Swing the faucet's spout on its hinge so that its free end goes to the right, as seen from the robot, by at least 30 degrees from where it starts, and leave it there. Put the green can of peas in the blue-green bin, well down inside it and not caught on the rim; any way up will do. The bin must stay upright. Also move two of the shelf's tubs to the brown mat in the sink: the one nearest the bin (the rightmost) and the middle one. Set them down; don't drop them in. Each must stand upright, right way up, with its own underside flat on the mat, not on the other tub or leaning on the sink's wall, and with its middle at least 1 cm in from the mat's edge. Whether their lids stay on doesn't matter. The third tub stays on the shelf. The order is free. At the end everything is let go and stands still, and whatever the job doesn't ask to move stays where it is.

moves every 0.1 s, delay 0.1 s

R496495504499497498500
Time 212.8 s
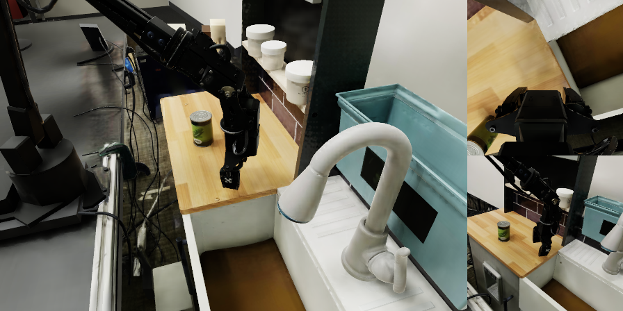C538 R498587345499599517519483597048

R495490510498493495500
R488481517498489491500
R483476523497484489500
R479474531495478485500
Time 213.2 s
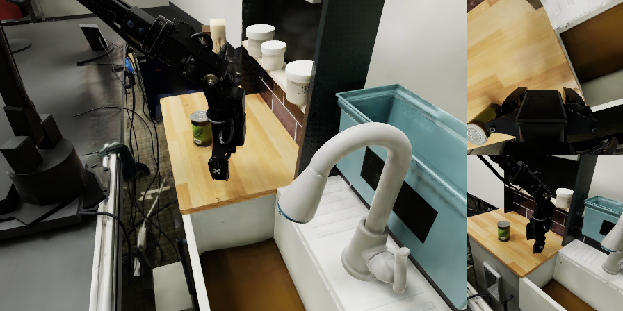C538 R491582350504599516509484598048

R475475537494474483500
R475482541495473483500
R478488540496473483500
R482494535497477486500
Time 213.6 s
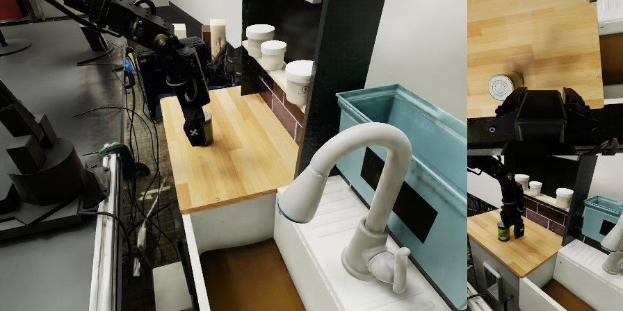C538 R481576361518598512479491597048

R486497530498481488500
R492498523499486491500
R495498518499489493500
R499498511499493496500
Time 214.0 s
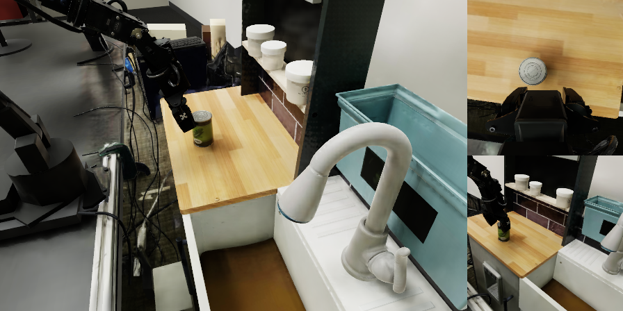C538 R475576370528595514458499591048

R501497507500496497500
R503497504501498497500
R502497505501497498500
R502497505500497498500
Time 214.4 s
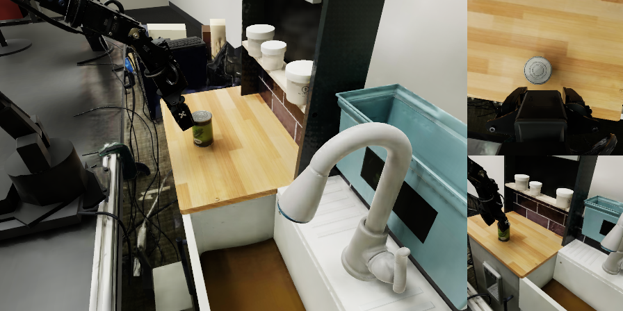C538 R475577371528595514457500590048

R503496504500498498500
R503497504
R502498502
hold
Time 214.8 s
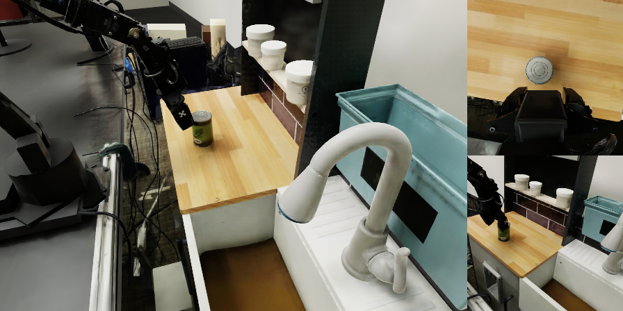C538 R474577371528595514456500590048

hold
R503505504
R506510506
R509515508500499500500
R510518509
R510516508
